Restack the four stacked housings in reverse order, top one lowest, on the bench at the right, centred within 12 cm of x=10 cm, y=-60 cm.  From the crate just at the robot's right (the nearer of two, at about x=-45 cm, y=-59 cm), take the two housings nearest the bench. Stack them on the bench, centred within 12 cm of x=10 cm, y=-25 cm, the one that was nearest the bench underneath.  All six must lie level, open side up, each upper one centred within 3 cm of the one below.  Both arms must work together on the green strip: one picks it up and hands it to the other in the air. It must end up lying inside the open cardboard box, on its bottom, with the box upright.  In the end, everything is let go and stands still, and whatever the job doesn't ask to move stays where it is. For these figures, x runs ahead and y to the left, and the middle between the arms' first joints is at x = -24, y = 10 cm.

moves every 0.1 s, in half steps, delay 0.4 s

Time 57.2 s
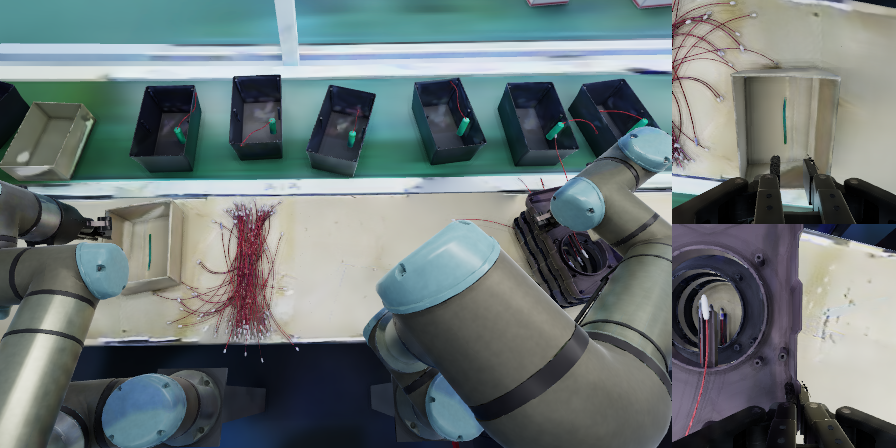C565 R621693336500600500403500476004 L376679326496597526401500484023

R522532503
R506526502
R500524500
R498512499499500502535
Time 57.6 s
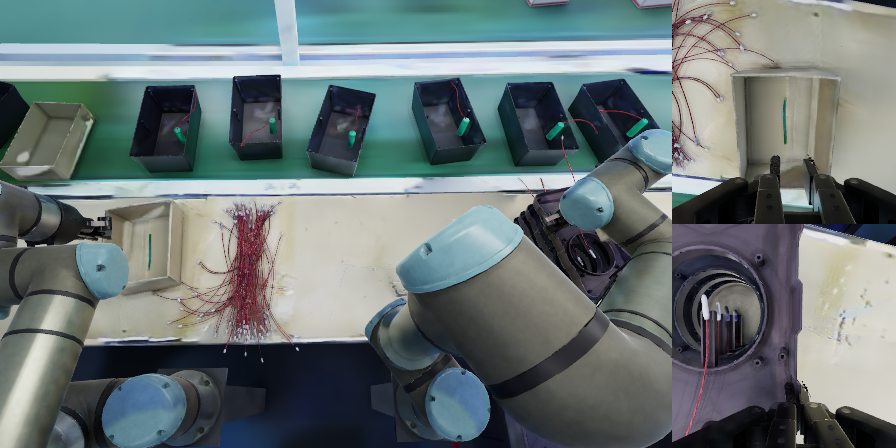C565 R628696337500600501403500476004 L376679326496597526401500484023

R498508499499500502535
R498502499499500502535
R498502499500500500525
R498502499500500500513
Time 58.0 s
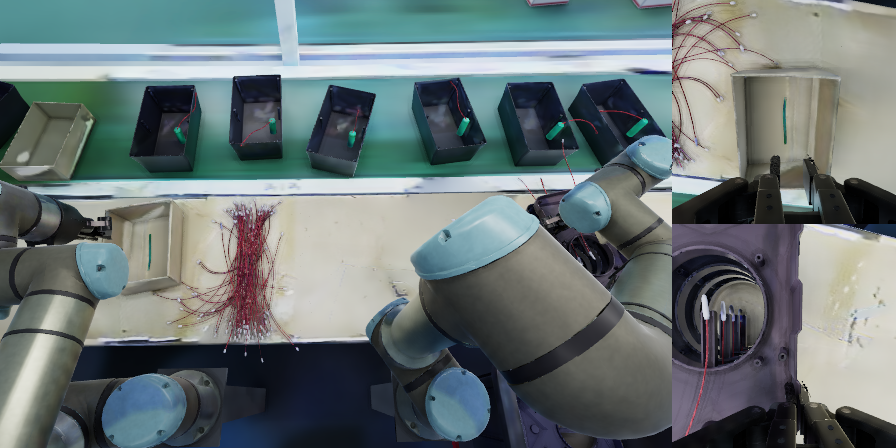C565 R630700337500600501403500476004 L376679326496597526401500484023

hold
hold
hold
R500482500
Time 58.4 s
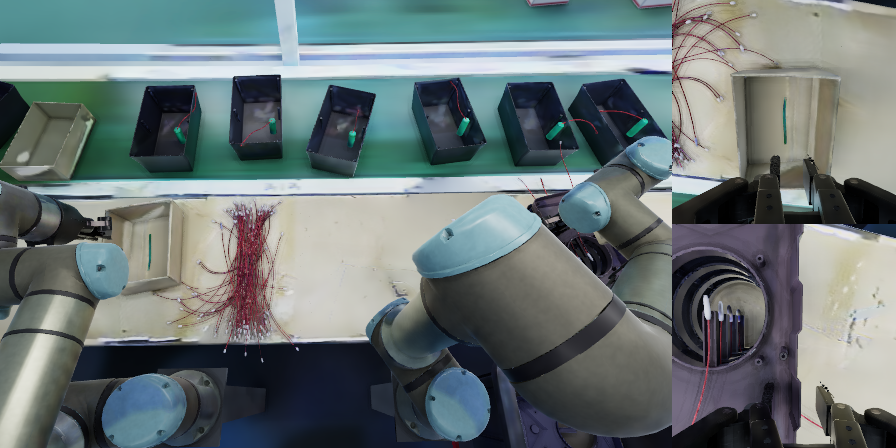C565 R630700337500600500403500476038 L376679326496597526401500484023

R500466500
R503442492500502500500
R504434483498504499500
R514446452497520498500
R520468426495536497500
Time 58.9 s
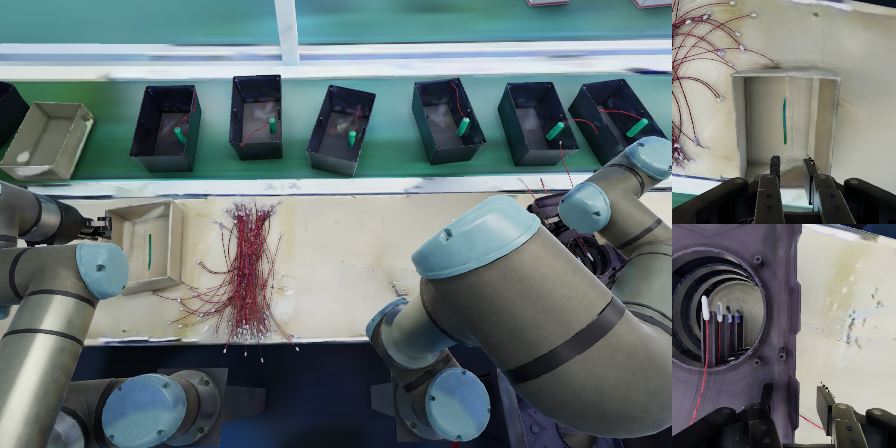C565 R630699337500600500403500476039 L376679326496597526401500484023

R527490392492552497500
R526496379491558496500
R529498364490560498500
R531498358490558498500
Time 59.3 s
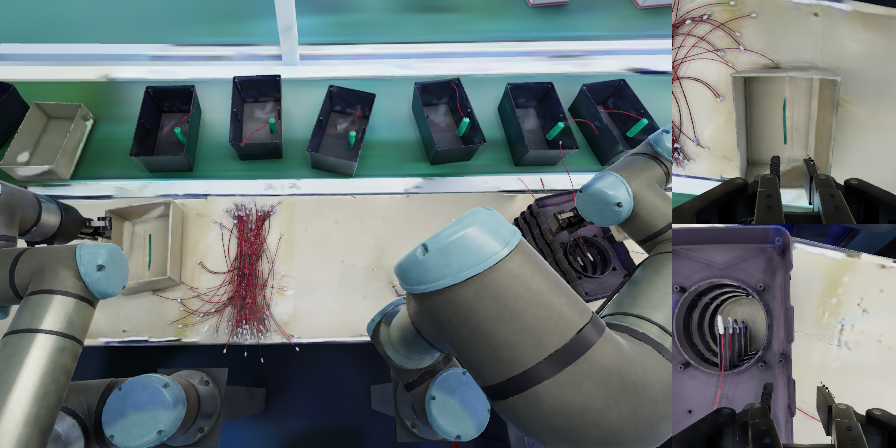C565 R631689334500600499402500479039 L376679326496597526401500484023

R531498358490558500500
R530498363490558500500
R527502382493548500500
R525508395494538501500
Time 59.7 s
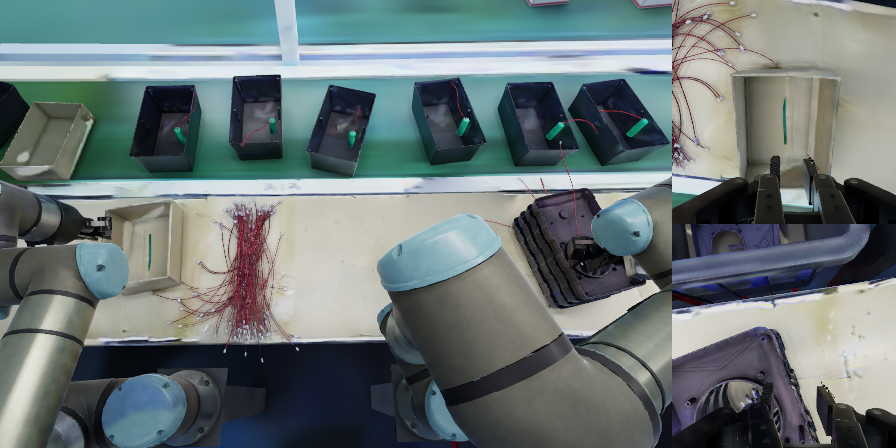C565 R635688313501600494401502514039 L376679326496597526401500484023

R522526396495542504500
R524540385493554507500
R526554372491560509500
R529558369493560507500
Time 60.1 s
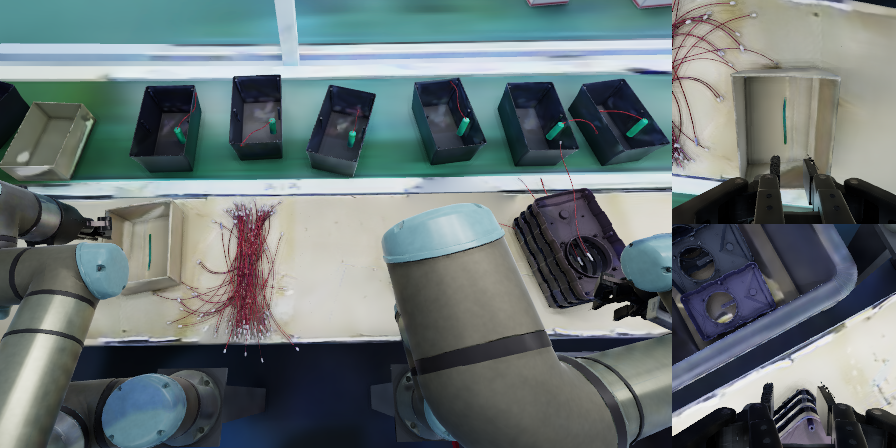C565 R641688286497599488413504549039 L376679326496597526401500484023

R528560366493558507500
R528562366493558507500
R530564367491558509500
R531564368493560507500
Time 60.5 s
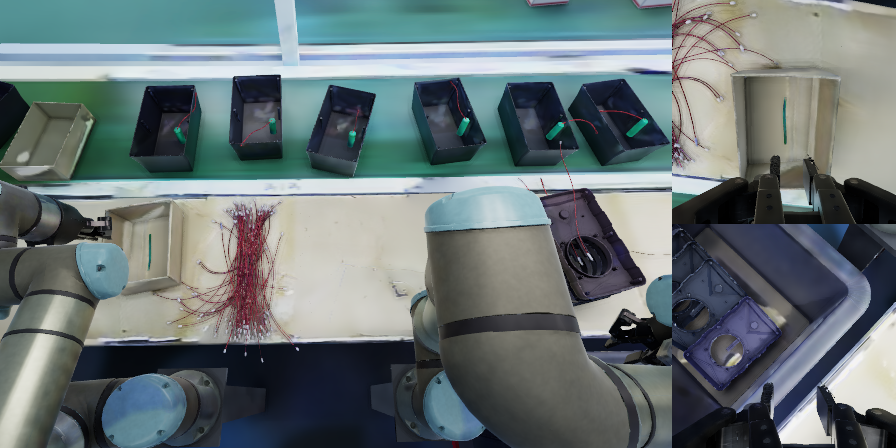C565 R646695265489598486433503574039 L376679326496597526401500484023

R528574376491564509500
R524582382491566509500
R521602397491546506500
R521612407490526503500
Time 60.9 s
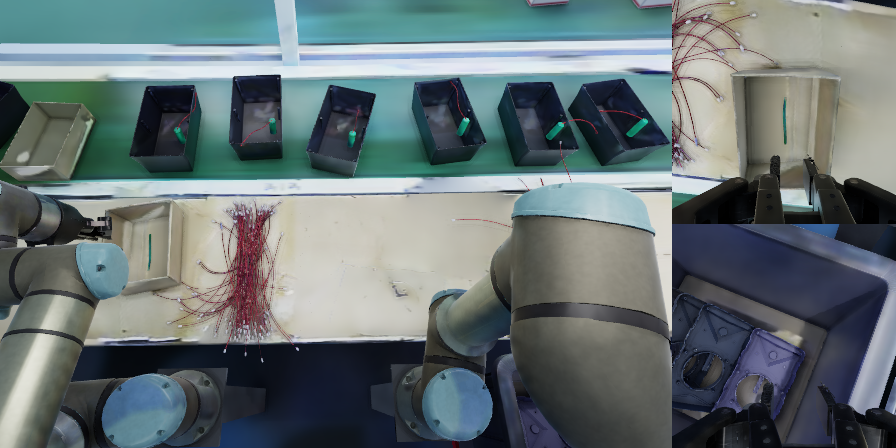C565 R651706241479597487464505593039 L376679326496597526401500484023

R514630432490506500500
R507638449490500500500
R501646471490496500500
R499648480492496501500
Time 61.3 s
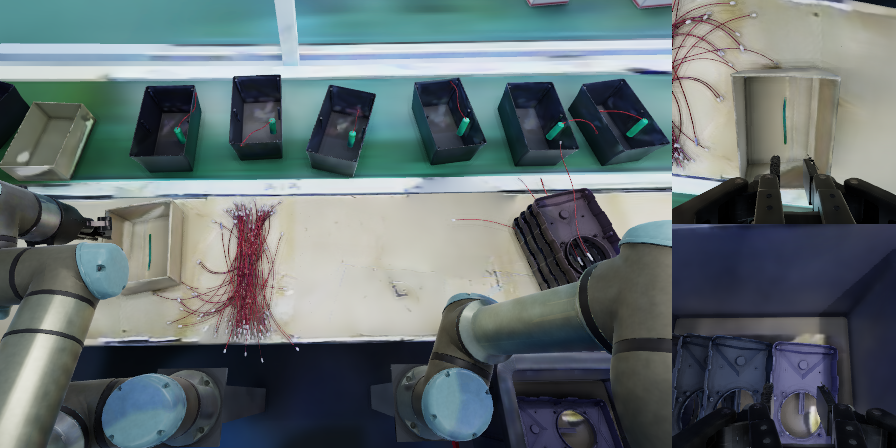C565 R655719223471595491497509600039 L376679326496597526401500484023

R499638492
R498626496
R498590499
R498564499
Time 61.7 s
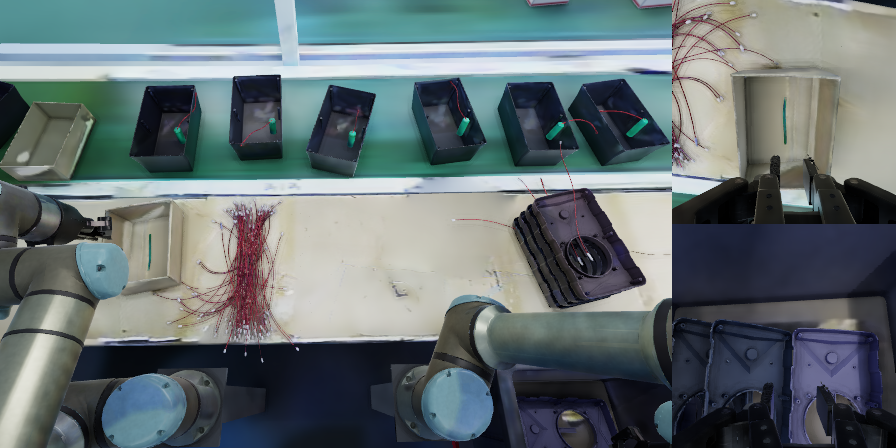C565 R657744212472595485499515599039 L376679326496597526401500484023

R501526498
R501512498
hold
hold
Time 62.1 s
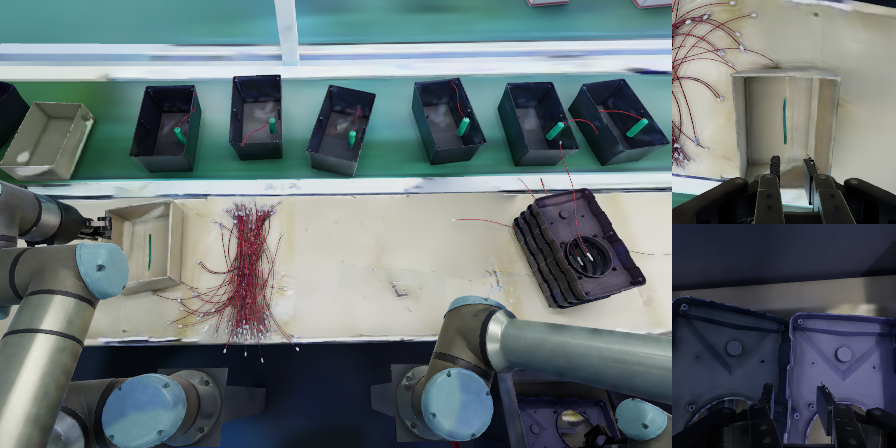C565 R656767211471594483498517599039 L376679326496597526401500484023

R497514493500504500500
R492528487
R485552480503508500500
R482562477503508500500
R484566484503508500500
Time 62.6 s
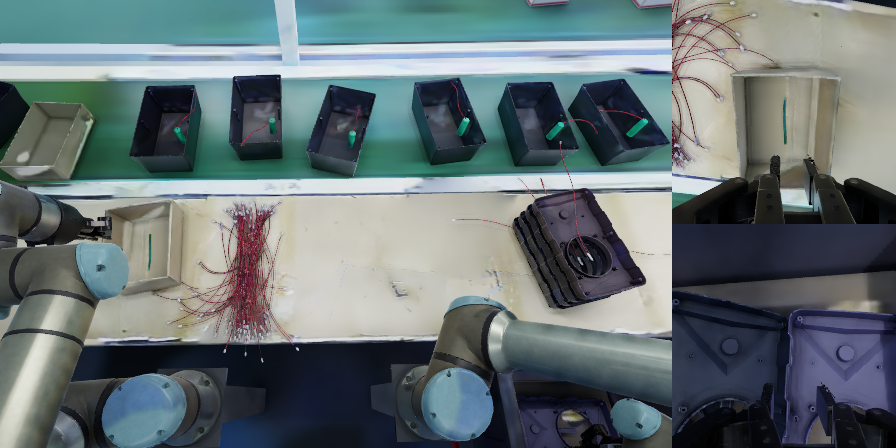C565 R656770211471594483498517599039 L376679326496597526401500484023

R494562488
R499548494500500500480
R499536494500500500480
R500516497500500500461
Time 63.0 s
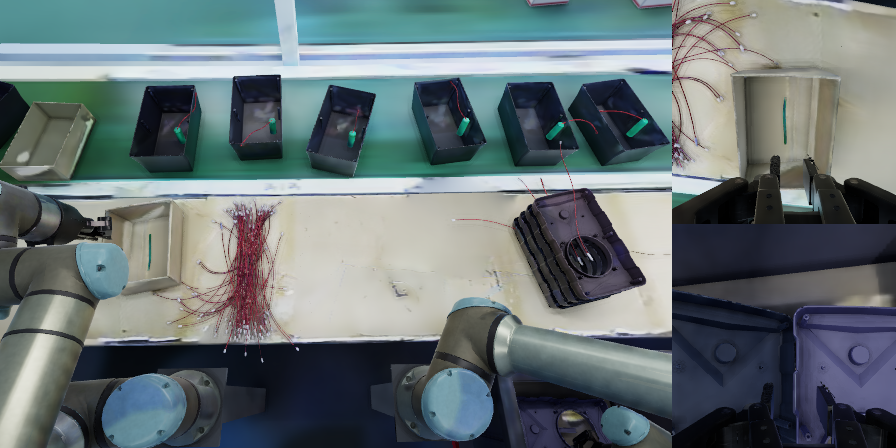C565 R654779207470594486503516599039 L376679326496597526401500484023

R501508498500500500475
R500502500500500500481
R500502500500500500495
hold
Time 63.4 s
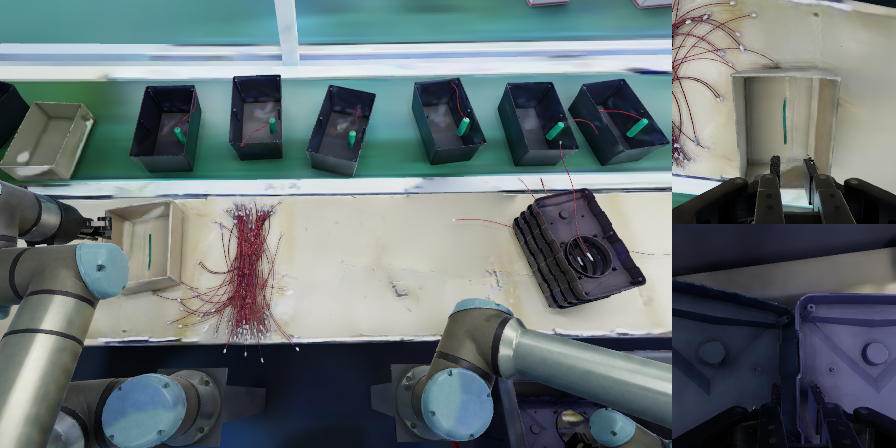C565 R653787206470594486503516599022 L376679326496597526401500484023

hold
R499484502
R499466504
R499426504
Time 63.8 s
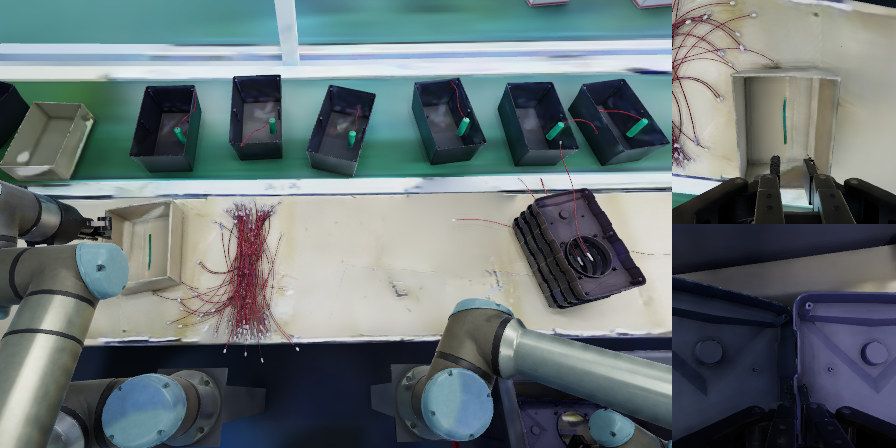C565 R654787206471595486504516599004 L376679326496597526401500484023

R502402504503498500496
R501370498508496499496
R503358495513496499496
R501346491516496499496
R503346492514496500496
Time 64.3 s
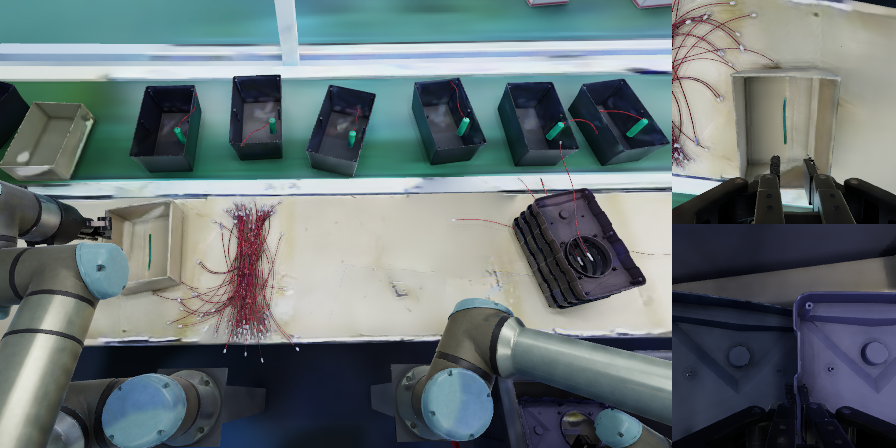C565 R653782206470594486503516599004 L376679326496597526401500484023

R502346497516494499496
R502346501516494499496
R497346515510490500496
R496348527503488500496
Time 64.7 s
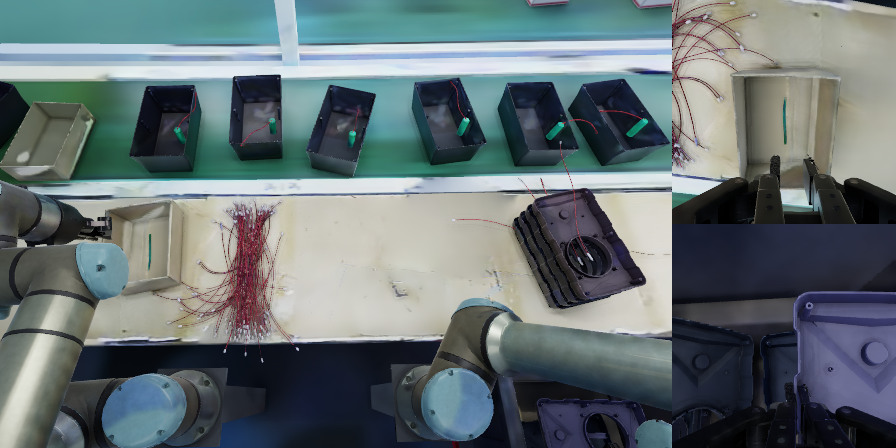C565 R653754206470595493501508600004 L376679326496597526401500484023

R490358552500480500496
R486366568501476498496
R480378591500470500496
R477386599498468499496
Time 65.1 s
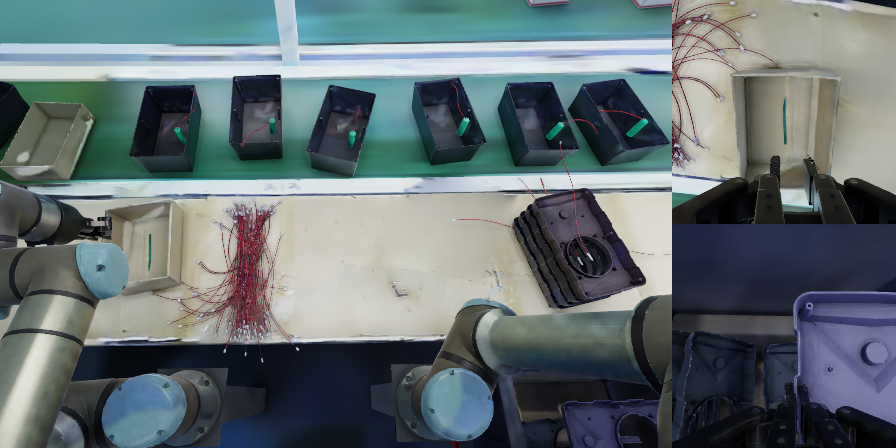C565 R653727207470596499496500600004 L376679326496597526401500484023

R476394608498466499496
R476396608501464498496
R472412620500462500496
R468430629500458500496
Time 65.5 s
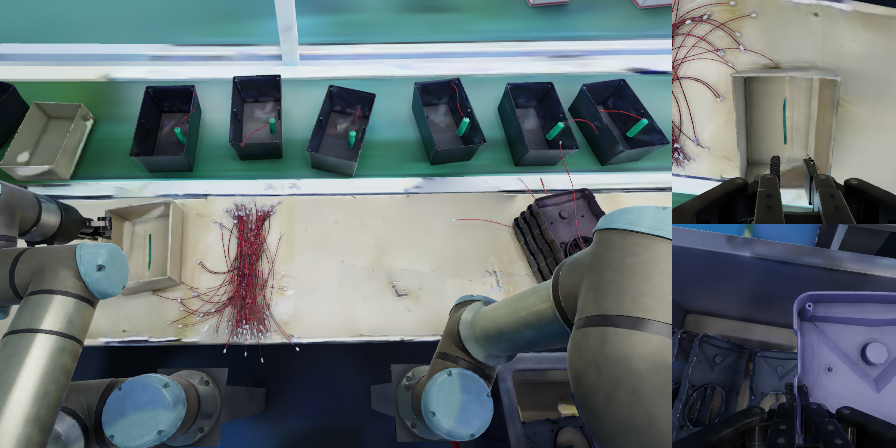C565 R651705217471596496483499599004 L376679326496597526401500484023

R463460640498454499496
R462478642501452498496
R455494644500450500496
R451498644500452500496
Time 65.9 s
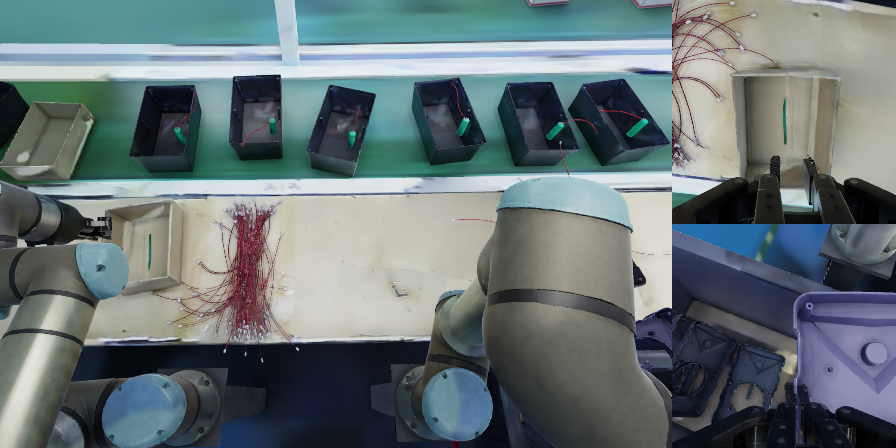C565 R646687237473596489462499592004 L376679326496597526401500484023

R442500642500452500496
R435500638500454500496
R421500630500452500496
R412500626500450500496
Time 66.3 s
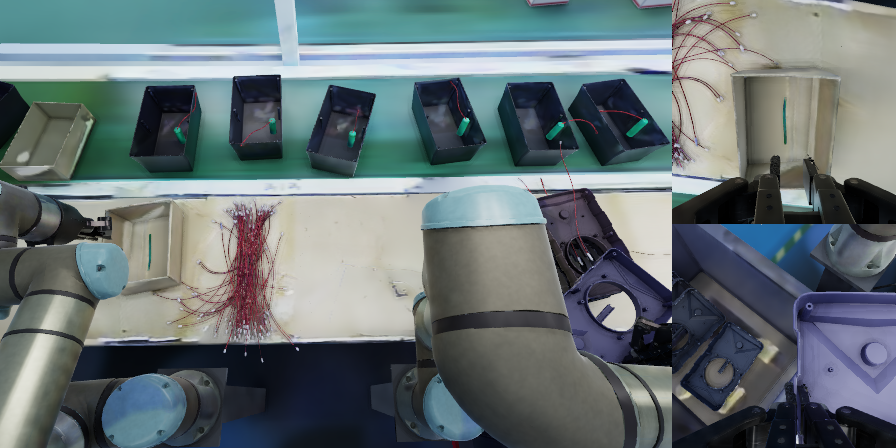C565 R638682266478596481433500575004 L376679326496597526401500484023

R402508615500450500496
R399518610500448500496
R405554590500458500496
R417582576500466500496
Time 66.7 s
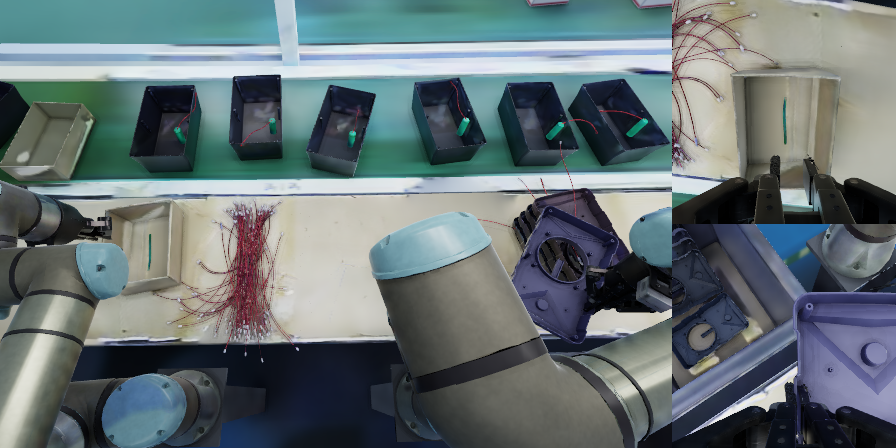C565 R628682288484596475416500555004 L376679326496597526401500484023

R435618554500476500496
R445632544500478500496
R454630531500484500496
R458620529500486500496
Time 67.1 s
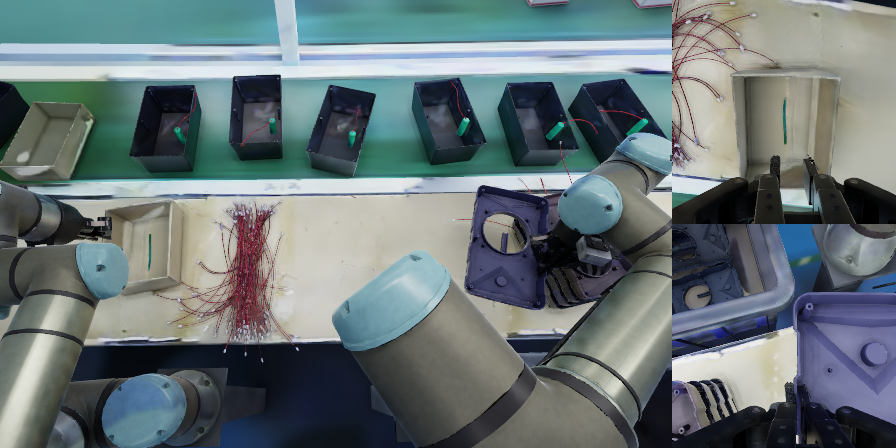C565 R611685308493596472403500526004 L376679326496597526401500484023

R471584521500490500496
R478560514499492502496
R491524506
R493512503
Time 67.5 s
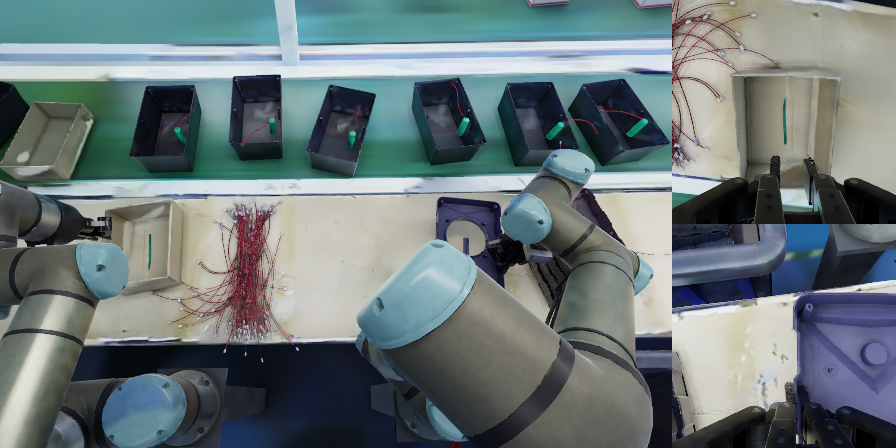C565 R600708316497596471401500512004 L376679326496597526401500484023

hold
hold
R498512499
R498524499
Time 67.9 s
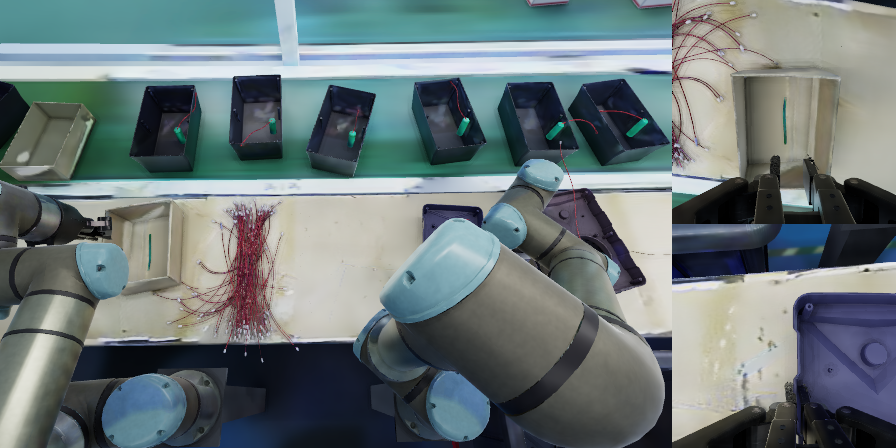C565 R596720319498595470400500507004 L376679326496597526401500484023

R498534499
R500532500
R500526500
R498518499
R498510499500500500535
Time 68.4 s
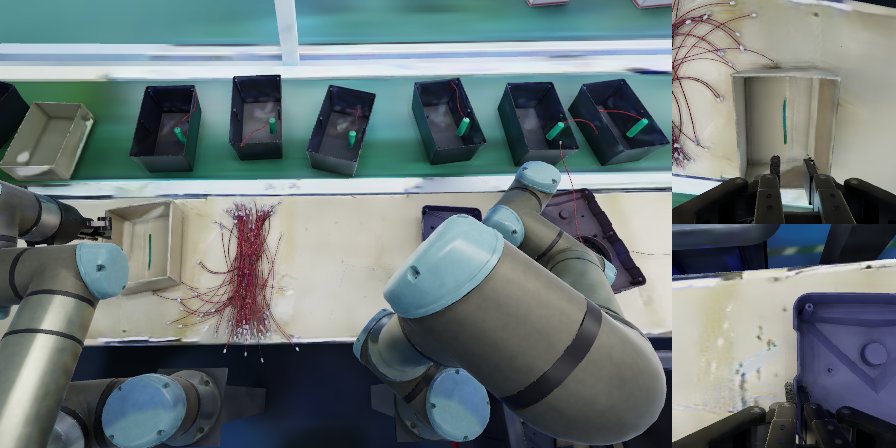C565 R596722319498596471400500507004 L376679326496597526401500484023

R498504499500500500535
R500502500500500500535
R498500499500500500525
R498500499500500500513
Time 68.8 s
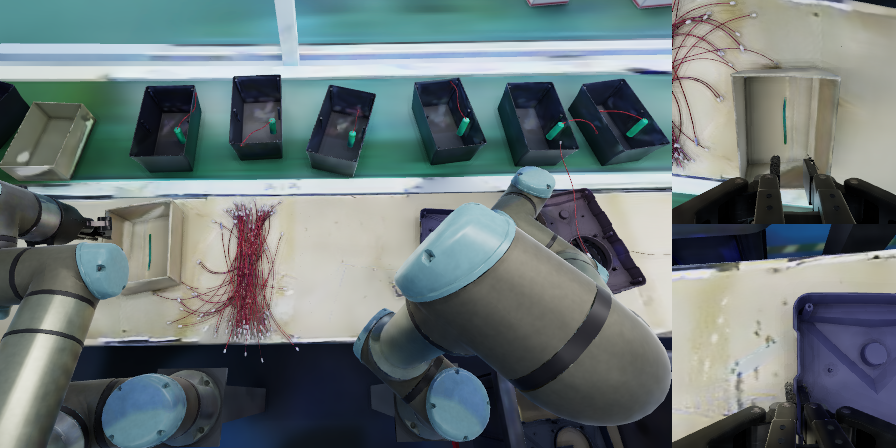C565 R596726319498596470400500507004 L376679326496597526401500484023

hold
hold
hold
R500482500
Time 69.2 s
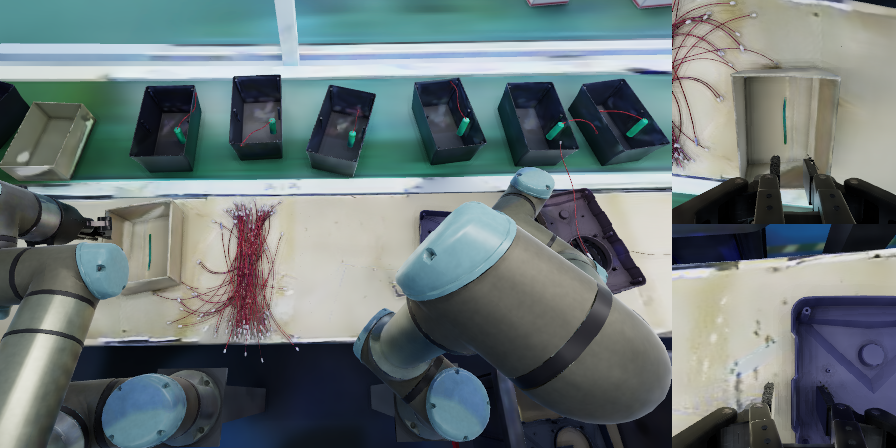C565 R596727319498596471400500507038 L376679326496597526401500484023

R500464500
R509432494501504498500
R516416487501508498500
R543412457501524498500
R563420432500538500500
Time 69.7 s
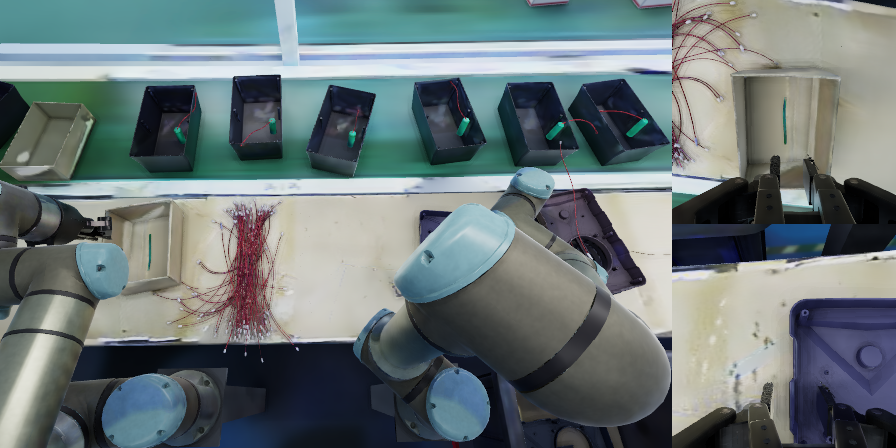C565 R596725319498595470400500507039 L376679326496597526401500484023

R584434405500554500500
R588442398500558500500
R594466387501562498500
R596482384501562498500
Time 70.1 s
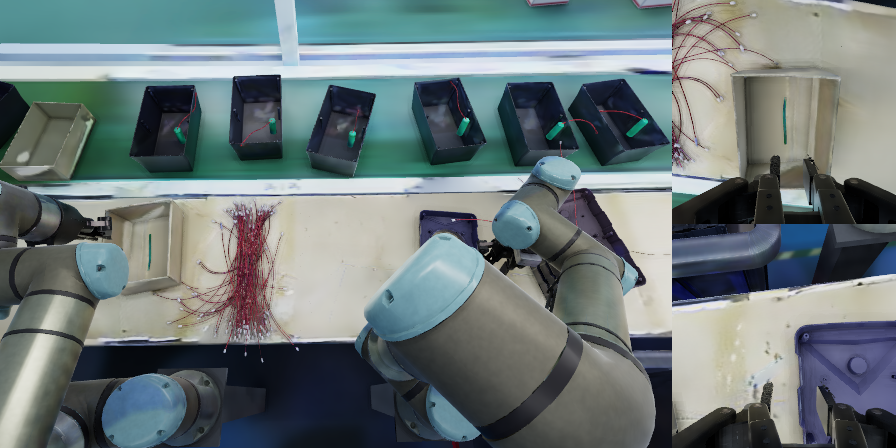C565 R600712314496596471401500516039 L376679326496597526401500484023

R594496380500562500500
R591498378500562500500
R586508377500562500500
R585518376500564500500
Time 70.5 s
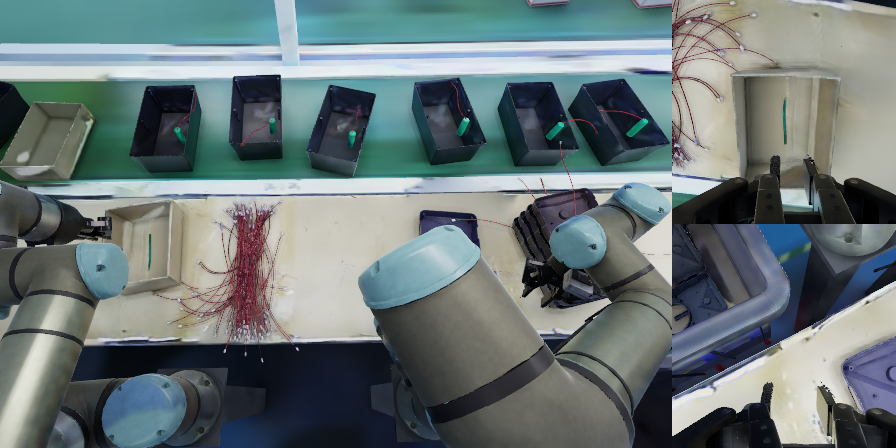C565 R613703298487596474411500546039 L376679326496597526401500484023

R583532378500562500500
R582538377500562500500
R576546382501558498500
R570546386500556500500
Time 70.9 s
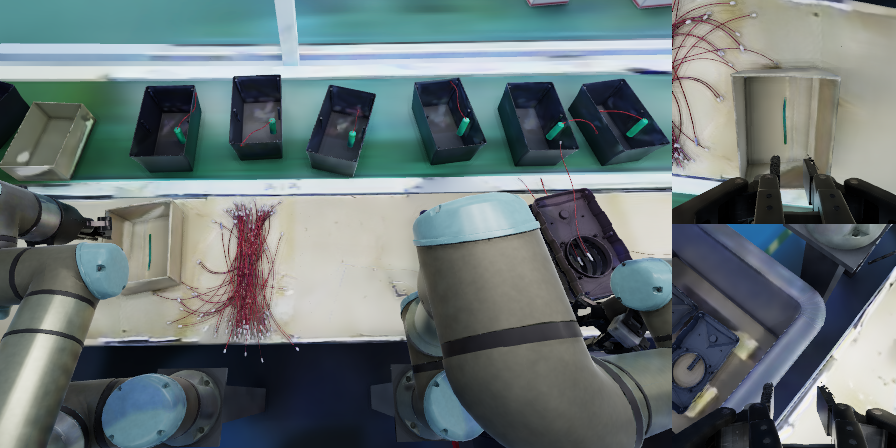C565 R629703276478596481436501577039 L376679326496597526401500484023

R559562402500548500500
R551576416500544500500
R535610436500528500500
R525630447500518500500
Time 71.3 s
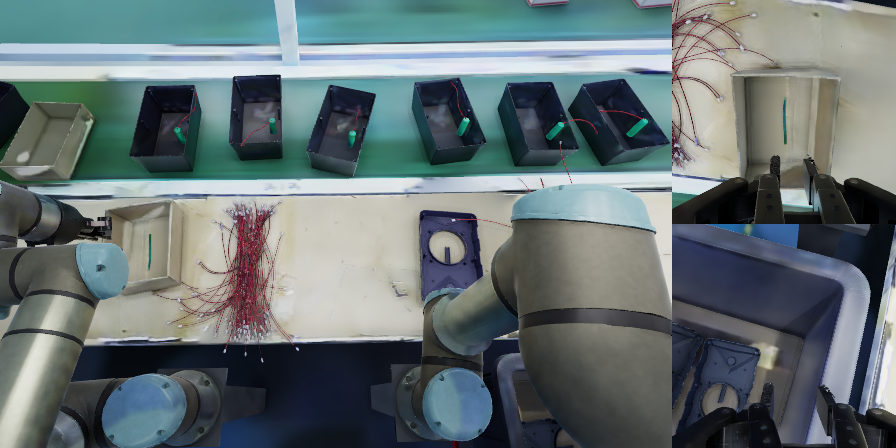C565 R645710252472596492474500596039 L376679326496597526401500484023

R511648464
R506650470
R501654481
R500654483
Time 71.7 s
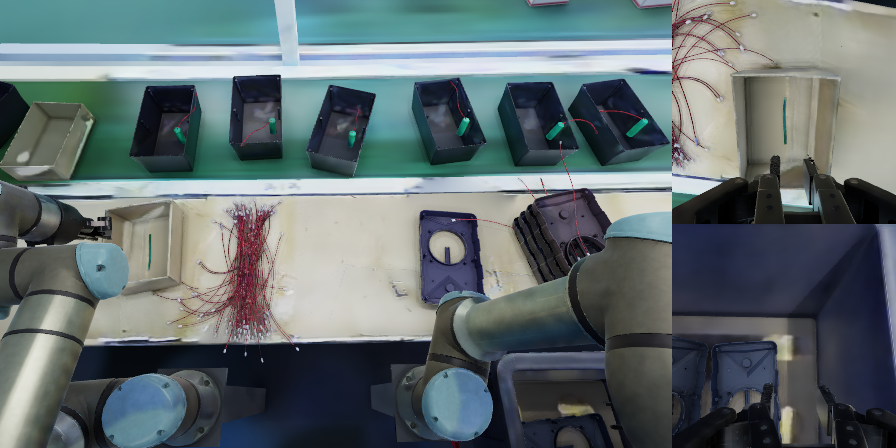C565 R653722238471596499497500600039 L376679326496597526401500484023

R497642490
R497630493
R497592498
R500564497
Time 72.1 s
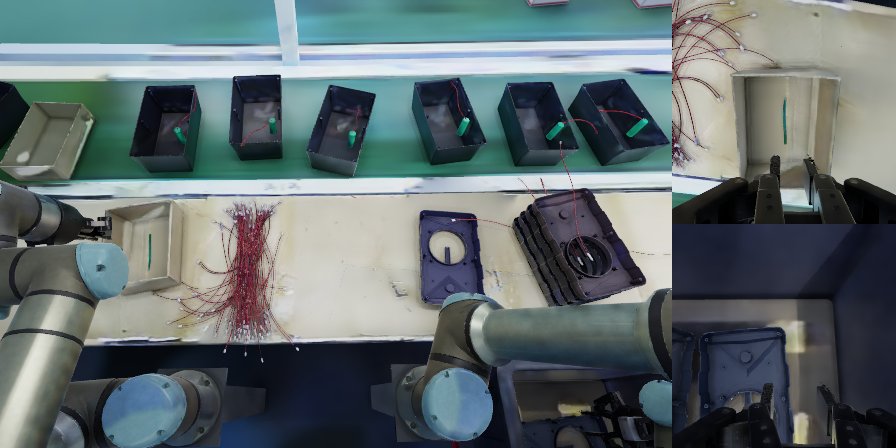C565 R655753232471596499500500600039 L376679326496597526401500484023

R502528497
R502514497
hold
hold
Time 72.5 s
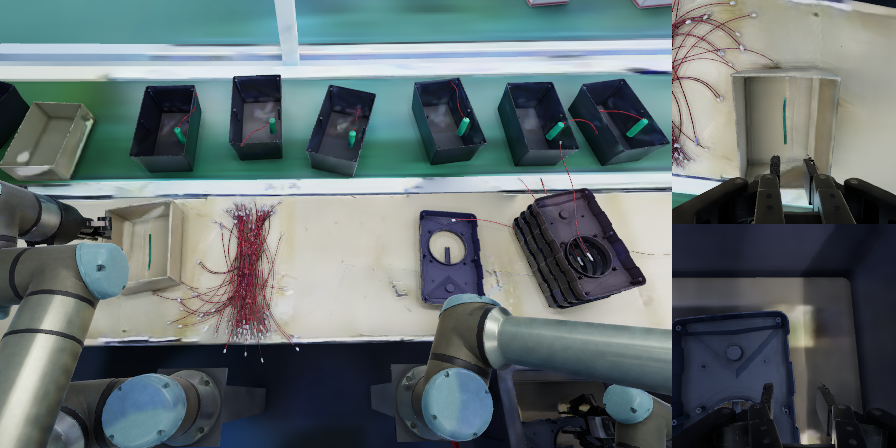C565 R655774232471596500500500600039 L376679326496597526401500484023

R493516500498494499500
R487530501497490500500
R477552506497486500500
R474564506497484500500
R479568505498490499500
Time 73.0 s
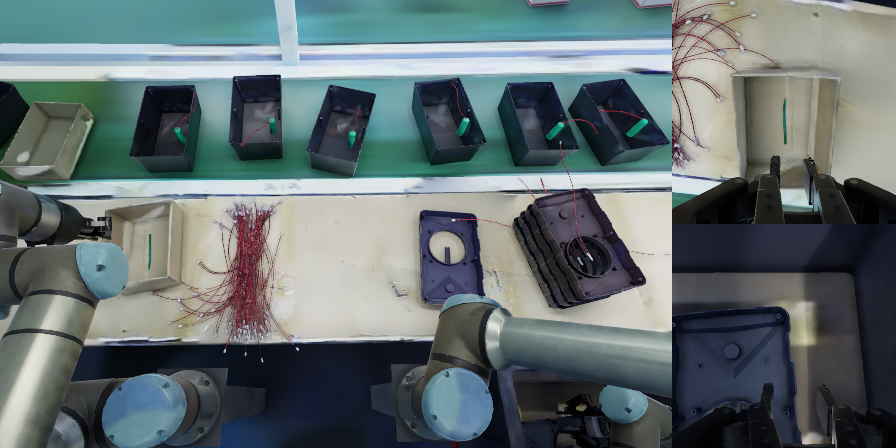C565 R655776231471596500500500600039 L376679326496597526401500484023

R490564500
R498548499500500500480
R501536498500500500480
R500516500500500500461
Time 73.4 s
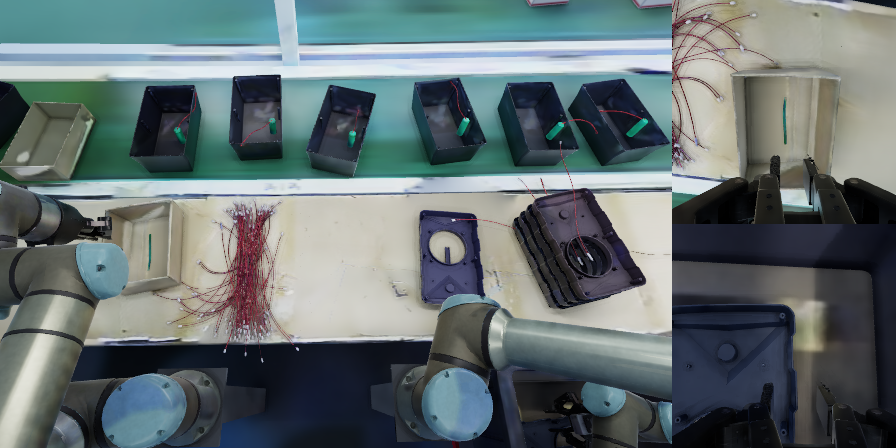C565 R651786232471596495491502600039 L376679326496597526401500484023

R500508500500500500475
R500500500500500500481
R500500500500500500493
hold
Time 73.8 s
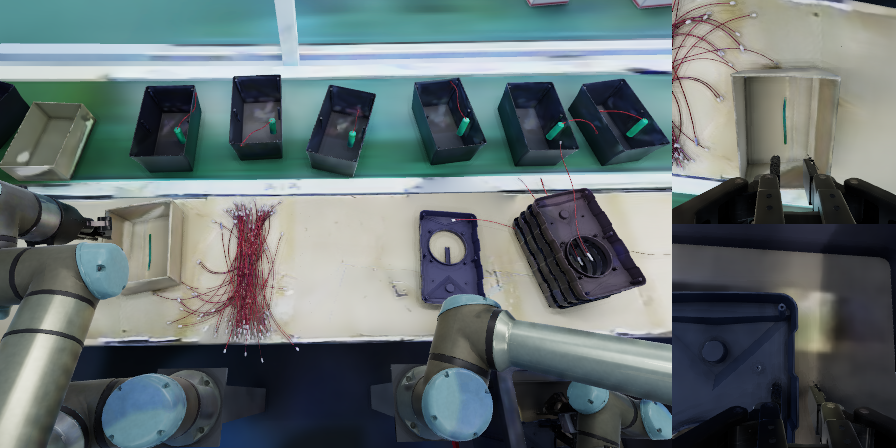C565 R651794232471596495490502599022 L376679326496597526401500484023

hold
R499482502
R499464504
R499426504
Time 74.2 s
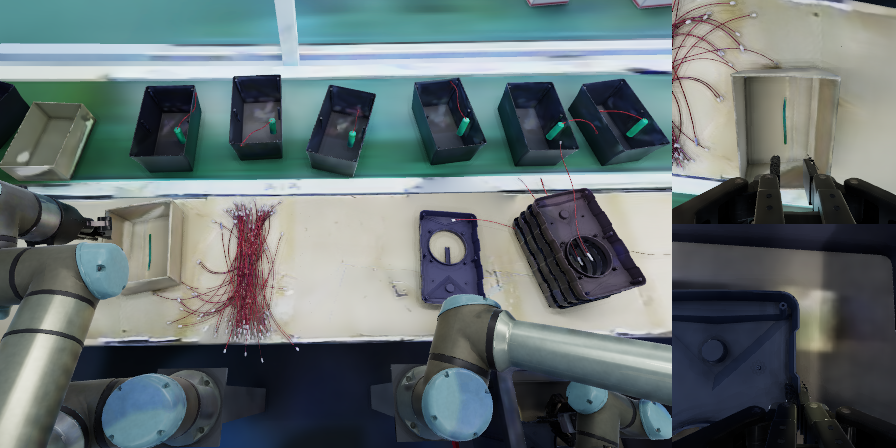C565 R651794232471596495490503599004 L376679326496597526401500484023

R499402504
R499370502501496498496
R498356503
R497346500503494500496
R496344499
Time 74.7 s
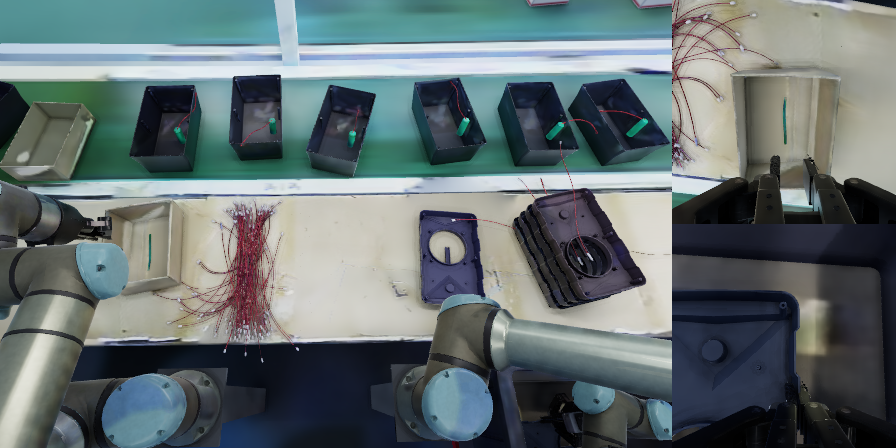C565 R650789232471596495490502599004 L376679326496597526401500484023

R494346501502496501496
R495344504502496501496
R494346513503490500496
R489348522501488498496
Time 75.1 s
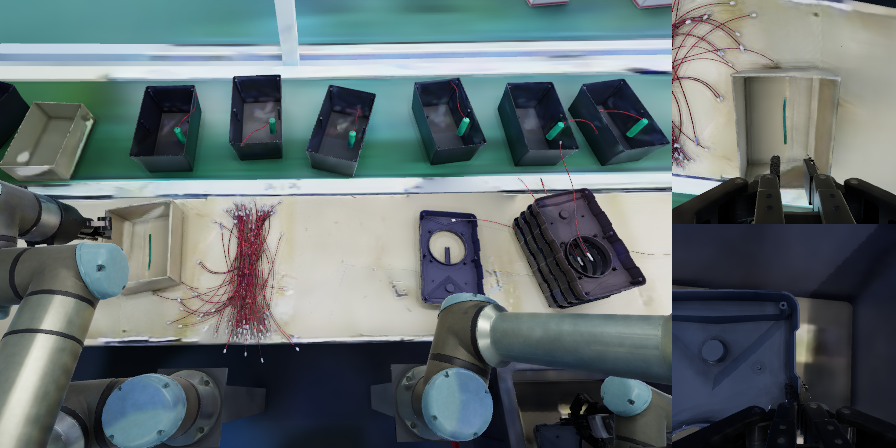C565 R650761233471596495488501599004 L376679326496597526401500484023

R479356547501484498496
R474362562498482499496
R464372580500472500496
R461380587498468499496
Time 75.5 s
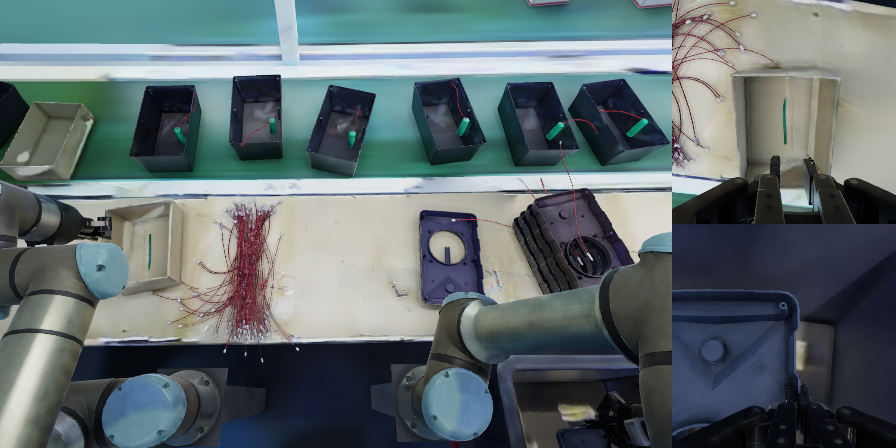C565 R648733234471595495484500599004 L376679326496597526401500484023

R457386597501464498496
R454392600500466497496
R449398604500464500496
R444406607500462500496
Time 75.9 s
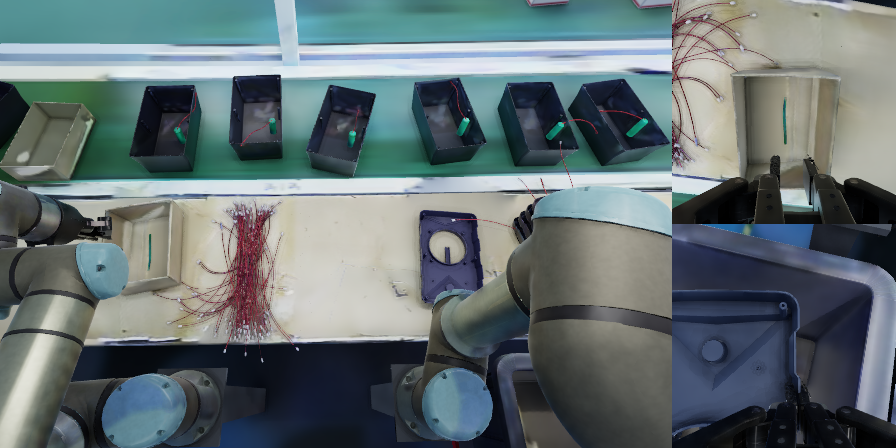C565 R643711243471596492474500596004 L376679326496597526401500484023

R430430610500458500496
R420454615501456498496
R404480613501454498496
R394492609500454500496
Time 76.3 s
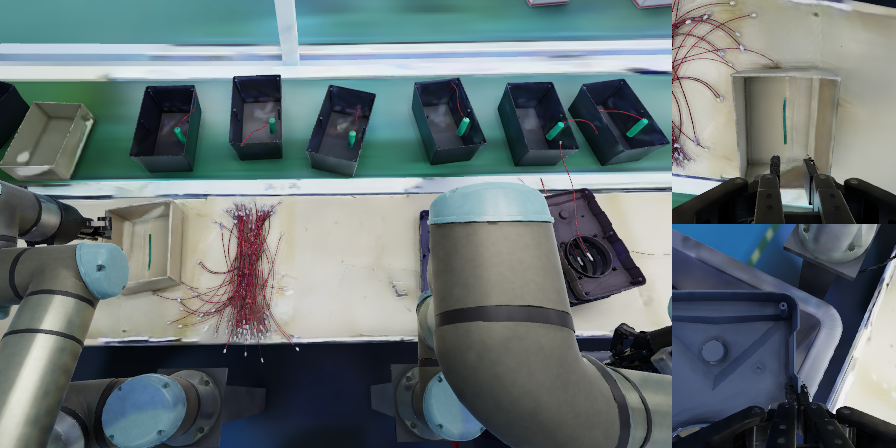C565 R634690264474596485450500587004 L376679326496597526401500484023

R383500601500452500496
R379500596500452500496
R371500586500452500496
R369500579500454500496
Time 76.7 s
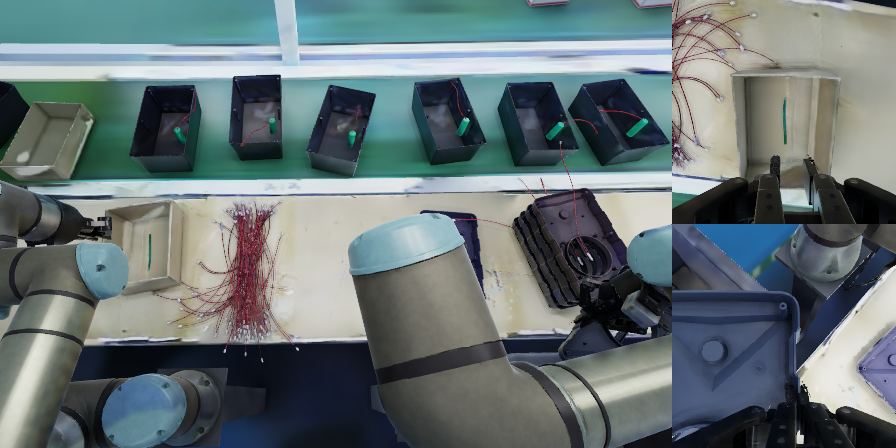C565 R619682284480596479428500570004 L376679326496597526401500484023

R370500570500456500496
R376502565500458500496
R400512552500464500496
R419522543500470500496
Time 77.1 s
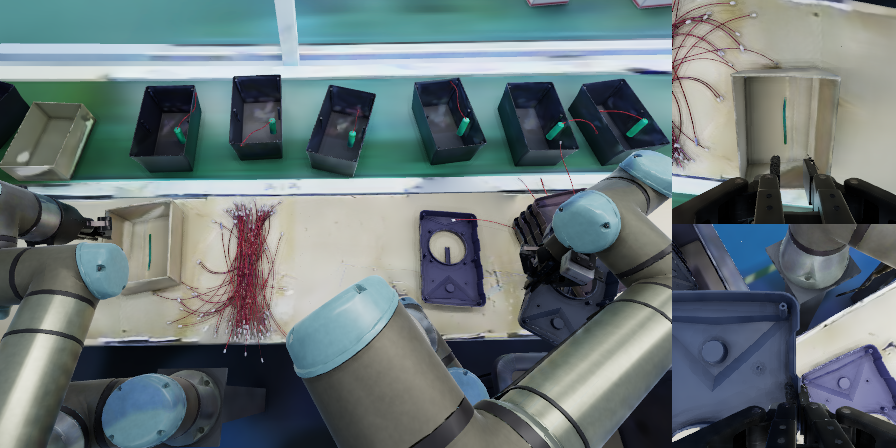C565 R597682301487596474411500545004 L376679326496597526401500484023

R437566534500478500496
R440602529500482500496
R455626522500486500496
R463618518500488500496
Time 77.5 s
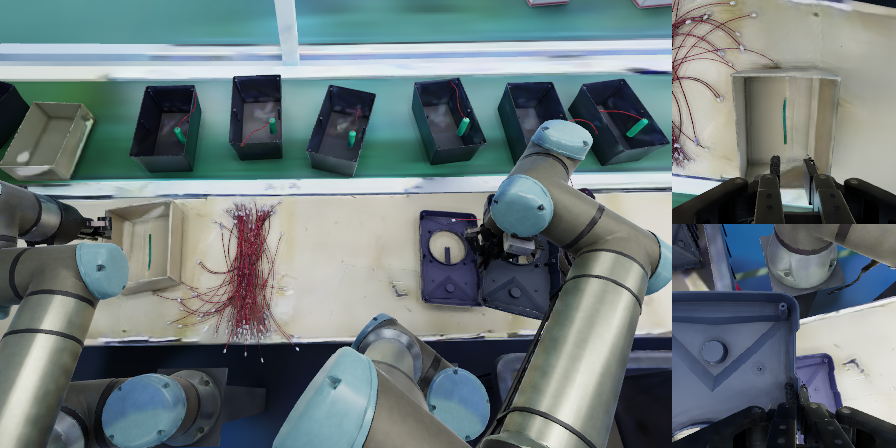C565 R578682311493596471403500523004 L376679326496597526401500484023

R475590512500492500496
R481564509
R492528504
R497512500
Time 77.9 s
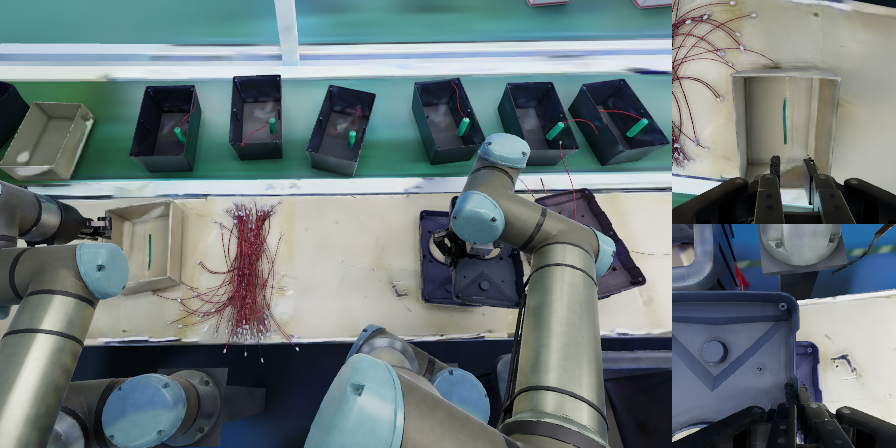C565 R567700317497596471401500510004 L376679326496597526401500484023

R498500499
hold
R487502505
R478504511
